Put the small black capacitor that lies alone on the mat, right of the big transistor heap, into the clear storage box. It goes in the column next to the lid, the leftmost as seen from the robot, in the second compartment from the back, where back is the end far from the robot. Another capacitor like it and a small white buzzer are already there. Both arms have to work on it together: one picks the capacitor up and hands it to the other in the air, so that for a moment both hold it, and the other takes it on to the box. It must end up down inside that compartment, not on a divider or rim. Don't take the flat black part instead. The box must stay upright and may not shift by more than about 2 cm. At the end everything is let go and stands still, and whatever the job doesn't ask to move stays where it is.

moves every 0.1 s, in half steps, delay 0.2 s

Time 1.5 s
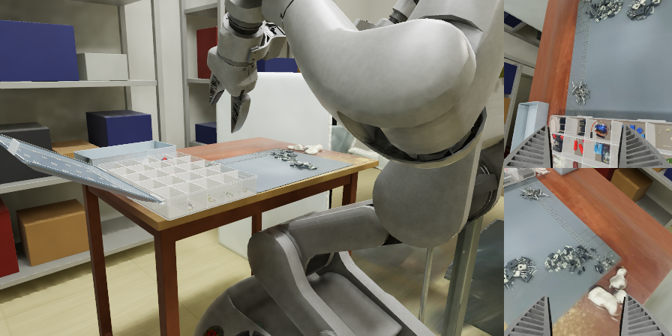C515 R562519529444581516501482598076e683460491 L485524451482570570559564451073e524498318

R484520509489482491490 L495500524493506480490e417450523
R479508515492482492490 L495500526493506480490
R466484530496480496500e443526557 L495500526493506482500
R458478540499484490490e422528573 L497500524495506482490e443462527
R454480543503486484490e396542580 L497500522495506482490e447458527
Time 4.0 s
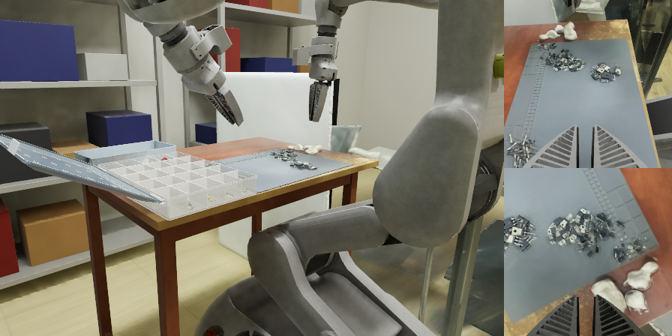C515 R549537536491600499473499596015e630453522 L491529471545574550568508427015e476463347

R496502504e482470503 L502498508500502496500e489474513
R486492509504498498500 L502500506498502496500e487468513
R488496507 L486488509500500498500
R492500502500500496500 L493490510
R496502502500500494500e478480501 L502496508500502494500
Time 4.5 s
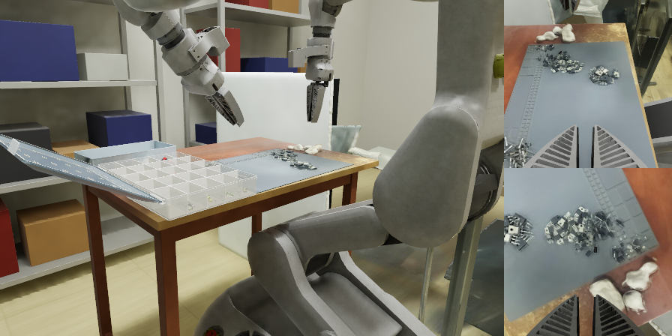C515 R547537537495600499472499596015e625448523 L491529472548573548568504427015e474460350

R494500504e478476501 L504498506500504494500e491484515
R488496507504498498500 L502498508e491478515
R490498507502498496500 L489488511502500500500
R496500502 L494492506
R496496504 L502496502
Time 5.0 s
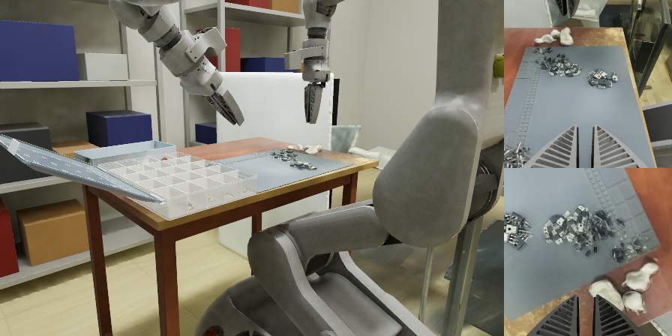C515 R547538537499600499472500596015e621445523 L491529473552571547567501426015e472458353

R498498504
R498498504
hold
hold
hold
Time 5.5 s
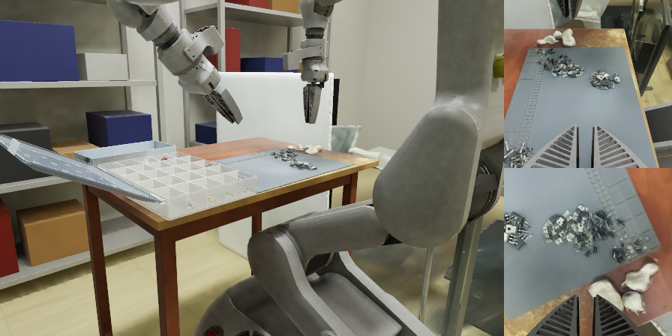C515 R546538537500600499471500596015e618446523 L491528474552571547567500426015e472458353

hold
R484524505502502500500e484518497
R450580507502508500500e447558489
R432634496500510500500e422594474
R452630475496508498500e436588472
R482574471494504496500e469548484
R497524484
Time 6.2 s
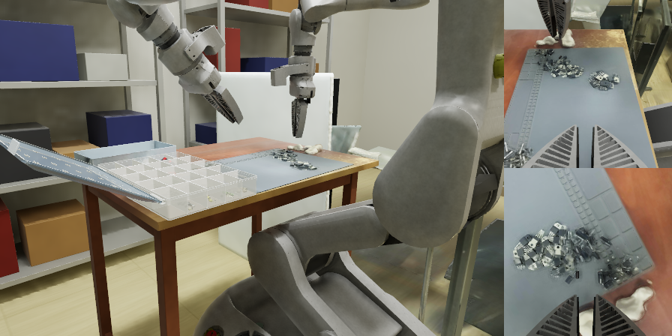C515 R536553540499600502476497597015e610454520 L491528474552571547567500426015e472458353

R500504494
R502504496
R502504498
R502502498
R500502498
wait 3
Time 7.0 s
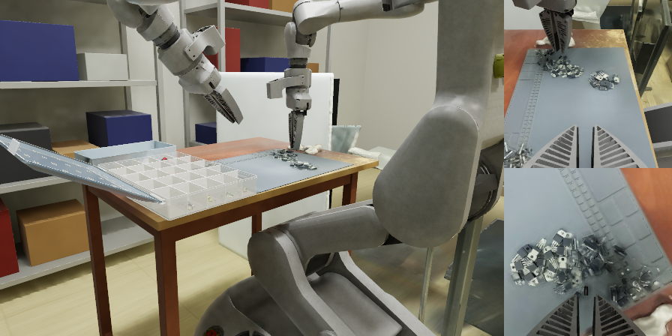C515 R535559537500600500477500597015e606460518 L491528474552571547567500426015e472458353

hold
R498508502
R498516504
R498514504
R500512502
R500512502
R500510502e500488502
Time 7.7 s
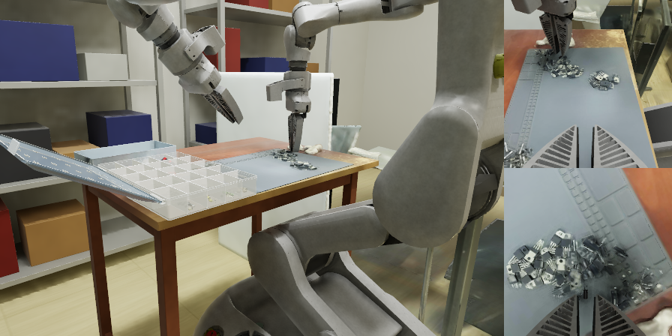C515 R535562537500600500478500597015e606461518 L491528474552571547567500426015e472458353

R500506502e500482504
R494494504
R494496504
R496498506
R498500508
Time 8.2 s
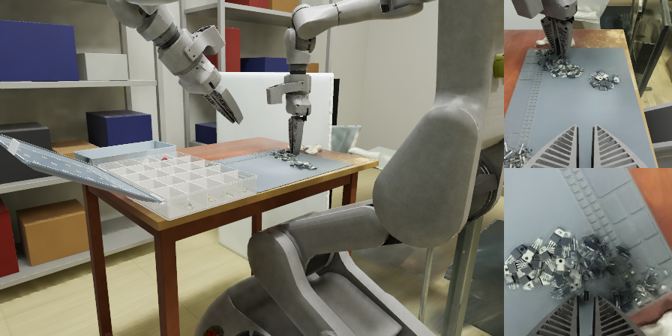C515 R535563537500600500477500597015e605460518 L491528474552571547567500426015e472458353

R498500508
R499500510
R497498514e496480502
R499498514e496478504
R497496516
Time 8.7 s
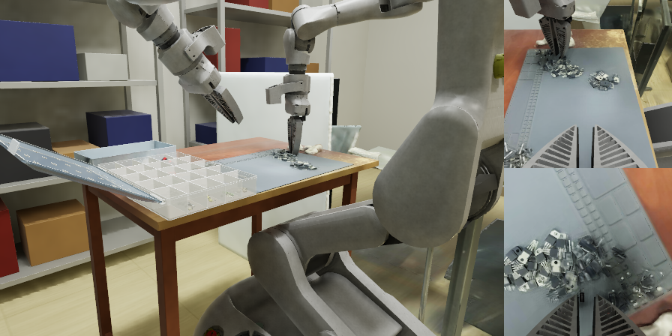C515 R534564538500600499477501597015e605459518 L491528474552571547567500426015e472458353

R497498518
R499500512
R500496502
R500492498
R508488496e508474508
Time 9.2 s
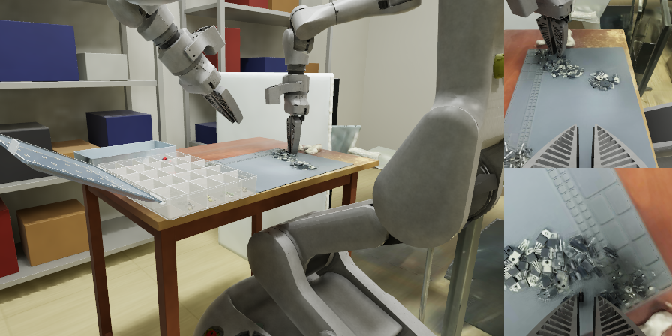C515 R534564540500600500477500597015e604456519 L491528474552571547567500426015e472458353

R516484495e517468511
R506482502
R500490502
hold
hold
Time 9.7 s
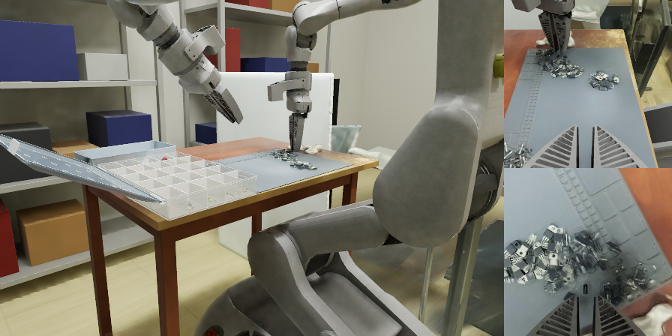C515 R535561540500600500477500597015e606453520 L491528474552571547567500426015e472458353

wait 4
R500502500
R498504500
R496506500
R494506498
R496508496
R496508496e496488500
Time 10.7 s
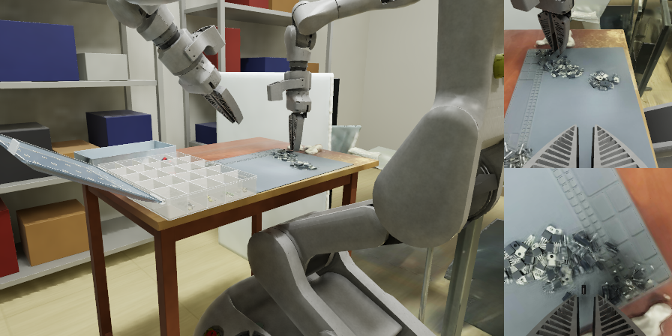C515 R535561540500600500478500597015e605452520 L491528474552571547567500426015e472458353

R498508498e496486500
R488498507
R494502504
R498506502
R498508500
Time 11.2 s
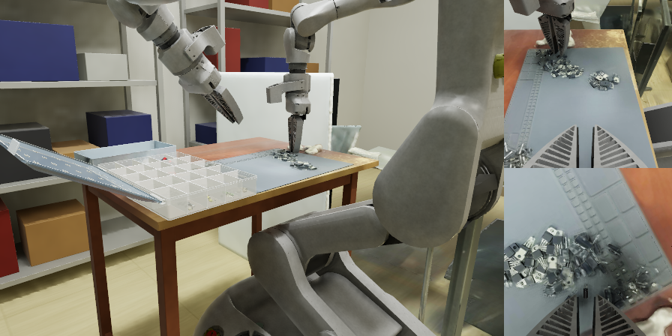C515 R535563539500600500478500597015e604451519 L491528474552571547567500426015e472458353

R500508500
R500508498e498488500
R500508500e498486500
R494500504
R496500502
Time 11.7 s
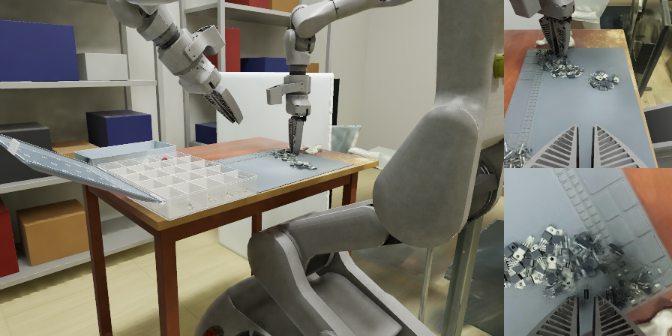C515 R535564539500600499478501598015e604451519 L491528474552571547567500426015e472458353

R496502502
R496502502
hold
hold
hold
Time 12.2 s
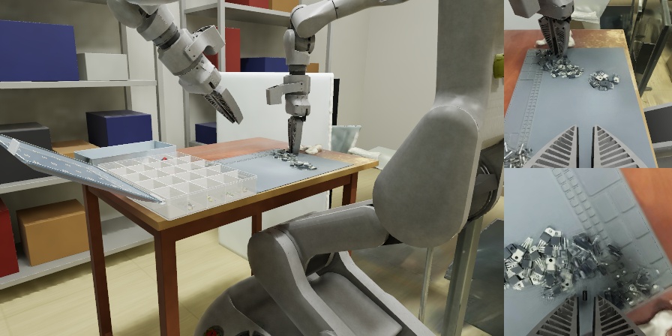C515 R535564540500600500478500597015e603450519 L491528474552571547567500426015e472458353

R500500500500500500484
R500500500500500500484
hold
hold
hold
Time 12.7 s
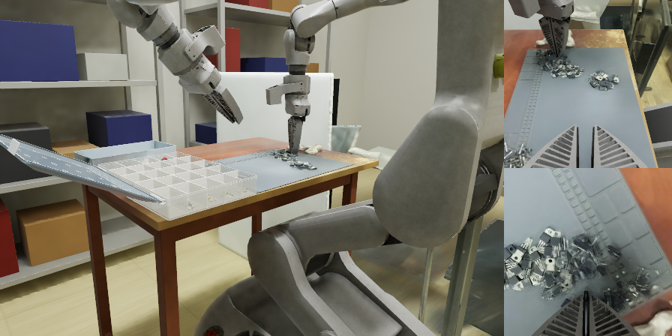C515 R534564540500600500478500597003e603450519 L491528474552571547567500426015e472458354

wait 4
R500488500 L500502506
R498476498 L503504510
R498478500 L500504508
R494478494 L498504508e494486508
R491474490 L497506510e493482510
R487468489 L491496517
R487466487e494466500 L495496516
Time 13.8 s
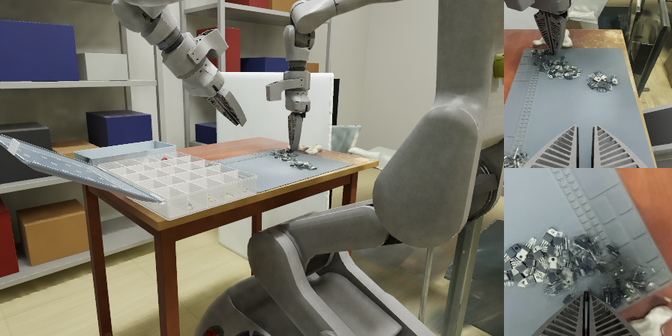C515 R534561539500600500477500597003e603447520 L493530475553571546566499425015e472458355

R487466487e492462498 L501502516
R484470499 L499504512
R481478491497494510497 L499508516e495490514
R481484481493490516497 L499512524e493490522
R483484485491490519497 L498498528
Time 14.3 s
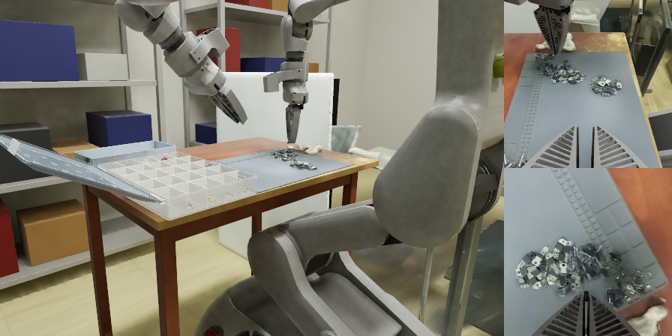C515 R532554537499600499477500597003e602442520 L494530478553571547566500425015e471458358

R479484485493490518497 L502498528
R479484483493490516497 L503506524
R479484483491490517497 L501510524
R483486489495492512497 L499508518e495490516
R485490489495492512497 L499506516e495486516
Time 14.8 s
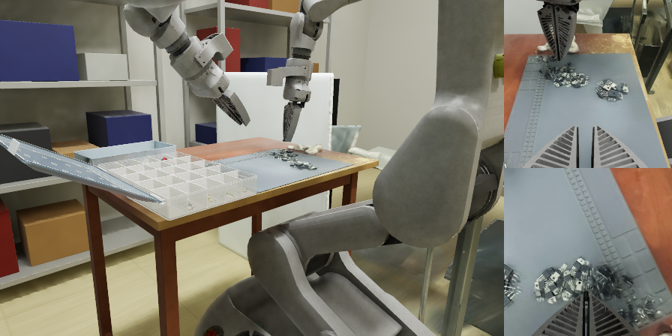C515 R527552531485598491468504595003e612441522 L495531484553571547566500425015e470457363

R481490483495492514497 L493494522
R481492481493492514497 L499498524
R483494481493492512497 L503506520
R483494479493490512497 L501508518
R481492477493490514497 L499510520
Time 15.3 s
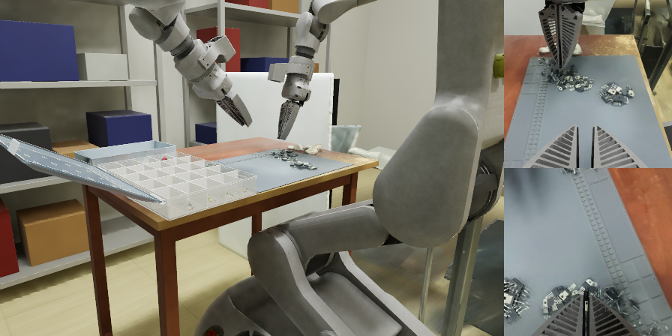C515 R523550527474595484461505592003e619442523 L497532488553571547566500425015e469457367

R479492477493490514497 L499510522
R481492479493490514497 L499508520e497490520
R483494479493490514497 L499508518e495488520
R483494477493492514497 L497496524
R481492475493490514497 L501500524
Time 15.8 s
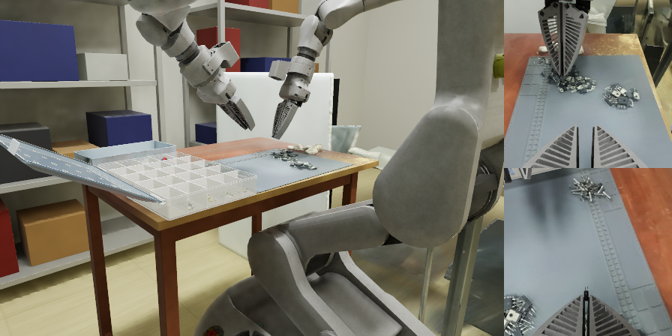C515 R518548522465590476452505588003e624445523 L498535492553571546566499425015e468458371

R483494479493490512497 L503504520
R483494483493492512497 L501506518
R483494485495494510497 L499508516
R487496485495494510497 L499508516
R487496487495492510497 L497508514
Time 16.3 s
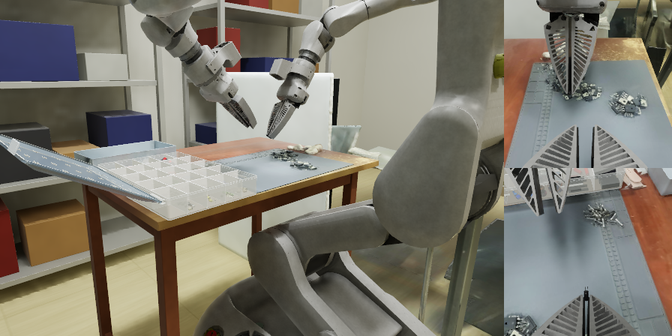C515 R514546516457584467445504584003e627449523 L500535497553570547566500425015e468457375

R489496491494494508497 L497508512e499490516
R492496492496496506497 L497508510e497488512
R492496492498496506497 L495494514
R492496492498496506497 L497498512
R492496492496496506497 L501502510
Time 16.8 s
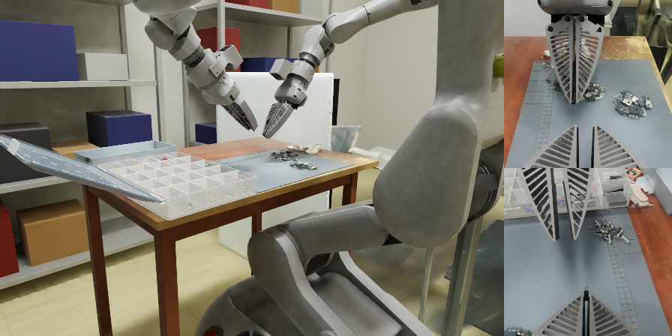C515 R511545513452579462441503581003e628451522 L500536500553571547566500425015e468457378

R494498494496496506497 L501502510
R494498494498496504497 L499502510
R494498494498496504497 L498504508
R494496494 L496504506
R496498496498498504497 L496504506
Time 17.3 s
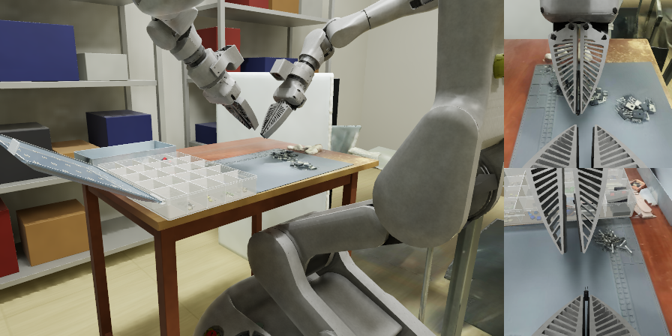C515 R509545511450576458438502579003e628453522 L501536502553571547566500425015e468457380

R494498494 L496504506e498490508
R496500496498498504497 L496504506e498488508
R496498496 L492496508
R498498498500498502497 L494498508
R496496498500496502497 L498502506
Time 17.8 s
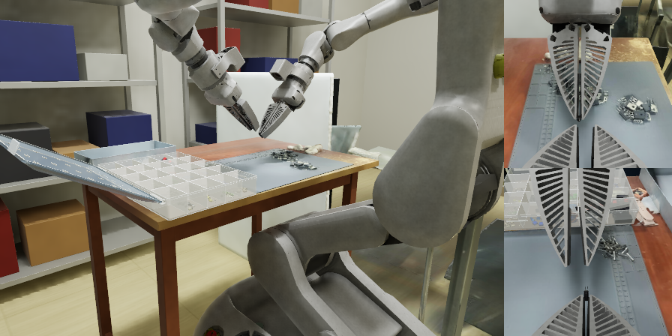C515 R508545510448573456437501578003e628455522 L501537503553571547566500425015e468456381

R496496496498496504497 L500502506
R494498496 L498502506
R496500496498498502497 L498502506
R496498496 L498502506
R496498494498498504497 L498502506
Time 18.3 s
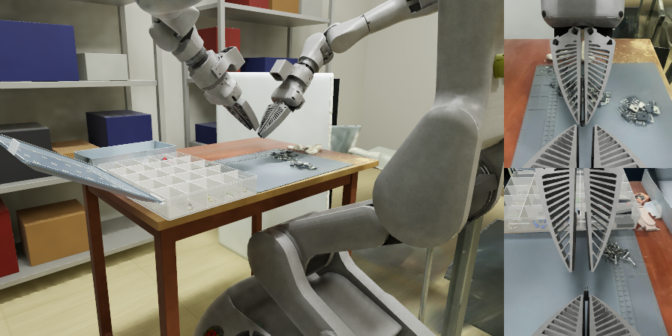C515 R507544509447572454435501576003e628456521 L502537504553571547566500425015e468456382

R496496496 L496502504
L496502502
L496502502
L496502502
L496502500
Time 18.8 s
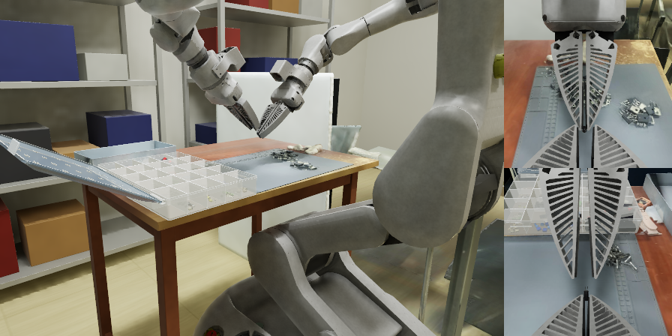C515 R506544508446570453434500576003e628457521 L502537505553571547566500425015e468456383

L496502500
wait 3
L502504502
L504506504
L504508504
L504508504
L506510504
L508510504
L508510504
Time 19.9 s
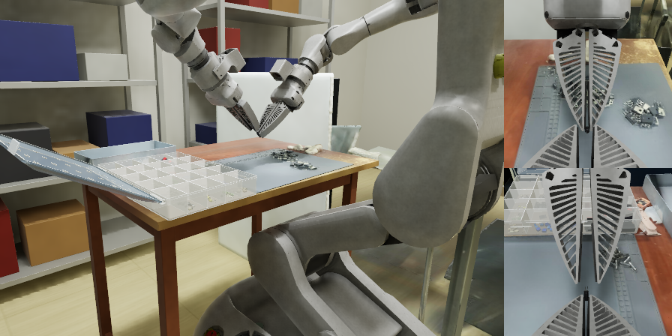C515 R506544508446570453434500576003e628457521 L502538506552571547567501426015e468456384

L508510504
L506508502
L506508502
L506510504
L506510504
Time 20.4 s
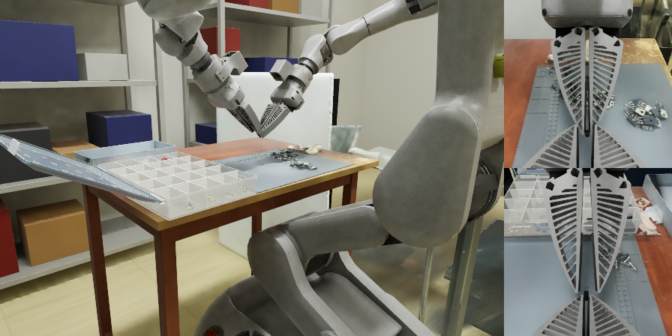C515 R506544508446570453434500576003e628457521 L503540507552571547567501426015e469457385

L506506502
L504504500
L504504498
L504502498
L504502498
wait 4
L500500500500500500485
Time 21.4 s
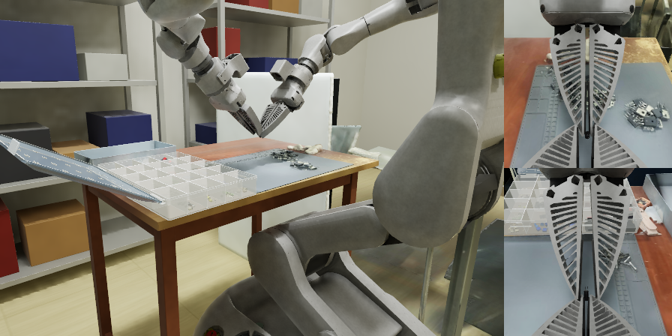C515 R506544508446570453434500575003e628457521 L504541508552571547567500426015e469458386

L500500500500500500485
hold
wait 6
R500500500500500500521
R500500500500500500521
R500500500500500500516
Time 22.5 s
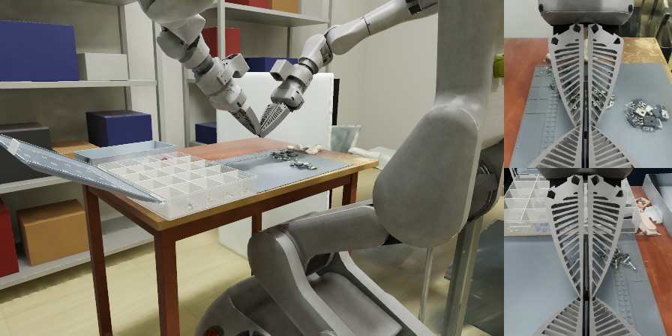C515 R506544508446570453434500576005e628457521 L504541508552571547567500425003e469458386

hold
hold
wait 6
L494492494
L487482489
L485474487
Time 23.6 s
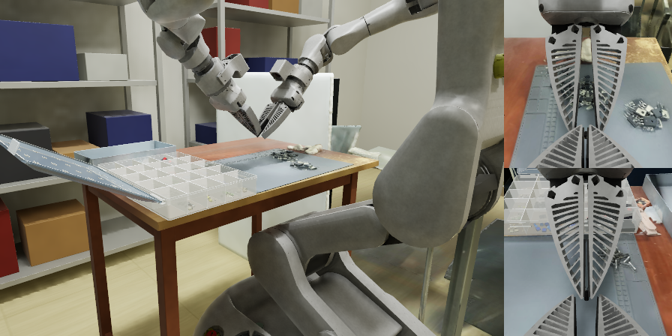C515 R506544508446570453434500576022e628457521 L504541507552571547567500426003e469458386

L485472487
L487474487
L487474487
L487472487
L487472487
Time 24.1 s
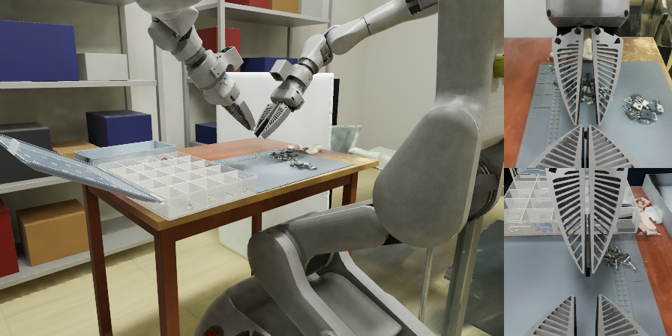C515 R506544508446570453434500576022e628457521 L500537504552571547567501426003e468455382

L487472485
L493480490
L500488496
L504492500
L504492500
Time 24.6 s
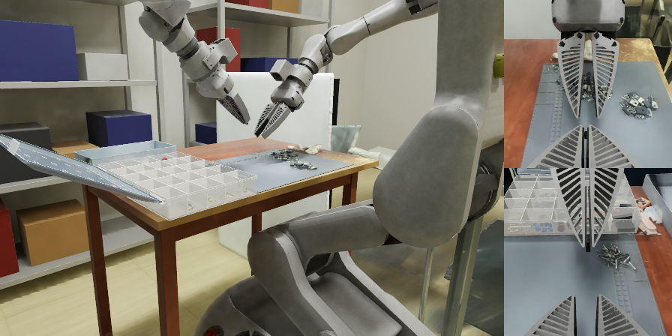C515 R506544508446570453434500576022e628457521 L496533501552571547567501426003e467453379

L504494500
L504494500
L504496500
hold
hold
L488508493498502502497e500494504
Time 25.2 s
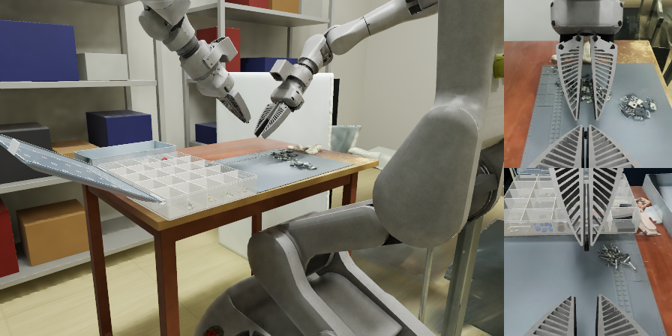C515 R506544508446570453434500576022e628457521 L497532501552571547567501425003e467452379

L450528475491502515497e498480508
L397550448480504529497e497460512
L345554419472504542497e495442516
L304538395467502548497e497428512
L276512373463500550497e498424508
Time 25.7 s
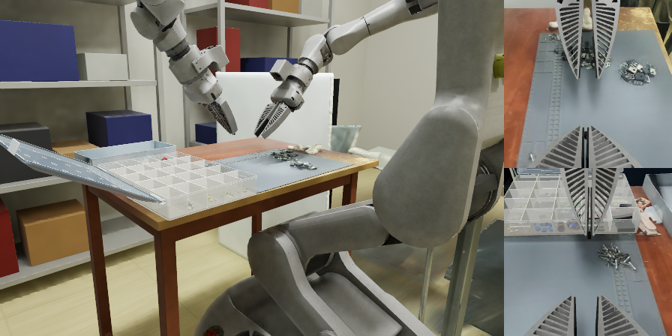C515 R506544508446570453434500576022e628457521 L484541492543582537565500424003e467447381

L272484361463496550497e502424504
L292462360466494544497e504432496
L335450381474492534497e504446494
L396460426483494521497e504466496
L454478473493498510497e502486500
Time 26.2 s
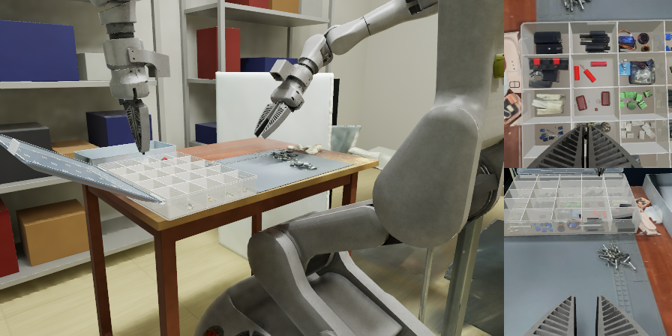C515 R506544508446570453434500576022e628457521 L433544456506600505566500425003e467432382

L488494495
L498502496
L498504494
L496504494
L498502496
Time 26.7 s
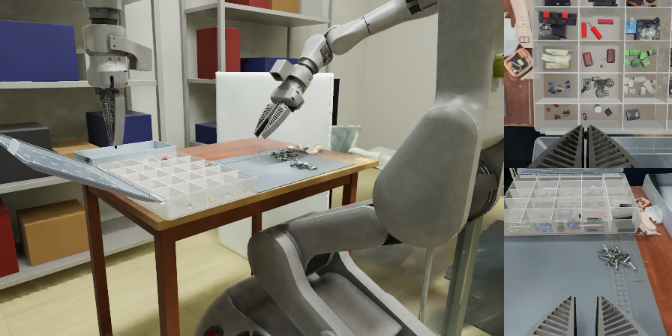C515 R506544508446570453434500576022e628457521 L424540450500600501568501427003e467428382

hold
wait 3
L502512498
L506524496
L506526496
L506526496e502490508
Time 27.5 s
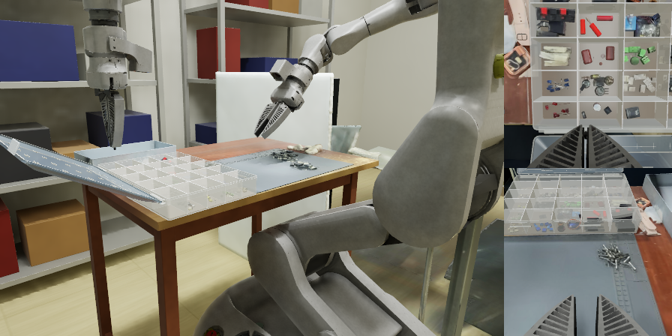C515 R506544508446570453434500576022e628457521 L424541450499600500568501426003e467428382

L506530496e503488512
L503514510
L506516508
L510522503
L510524499e503494510
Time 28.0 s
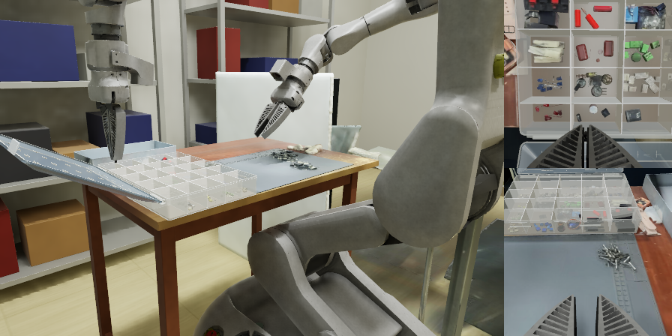C515 R506544508446570453434500576022e628457521 L425547448498600500568501427003e468428383

L510522497e503490512
L501502512
L503504512
L504512506
L506516504
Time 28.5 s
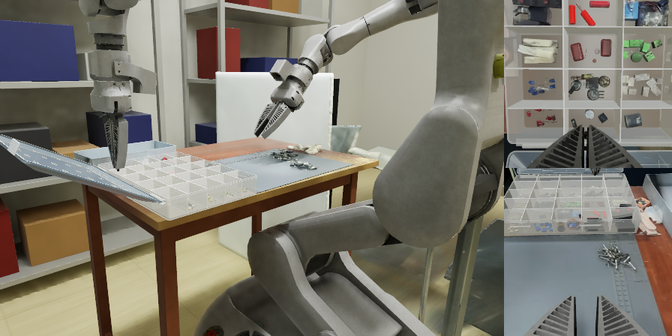C515 R506544508446570453434500576022e628457521 L426552447499600499568500427003e468427385

L506516502e503494514
L506514502e503492514
L499502514
L503506512
L506510504
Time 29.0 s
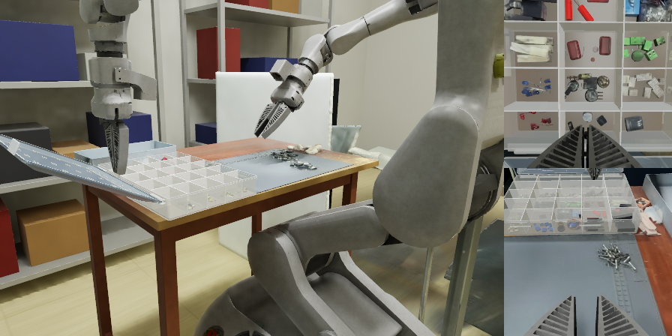C515 R506544508446570453434500576022e628457521 L426555447499600499568500427003e468427387

L506512504
L506514504
L506514504e503496514
L506512504e503494514
L501502512
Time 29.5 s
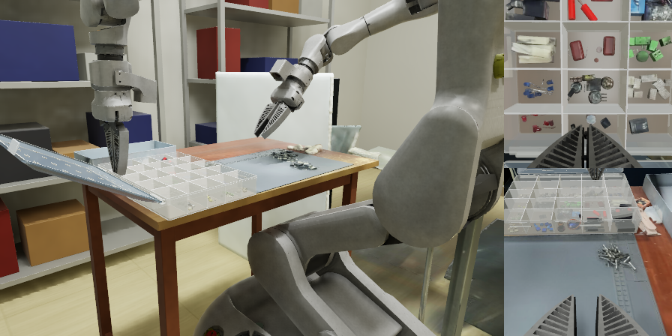C515 R506544508446570453434500576022e628457521 L426558447499600499568500427003e468428388

L503506510
L504508506
L506506504
L506504504
L504504504
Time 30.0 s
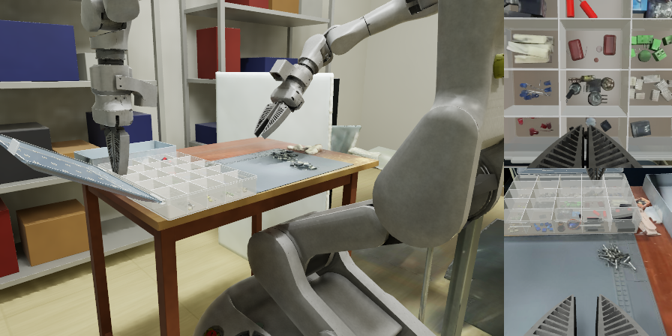C515 R506544508446570453434500576022e628457521 L426559447498600499568501427003e469428390

L504504504
L506502504
L504502504
hold
hold
L500500502502500500514
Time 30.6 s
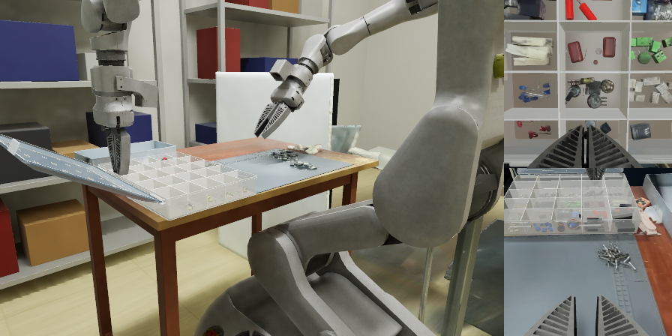C515 R506544508446570453434500576022e628457521 L426559448499600500568500427003e469428390

L500500502502500500509
L500498500500500498506
hold
hold
hold
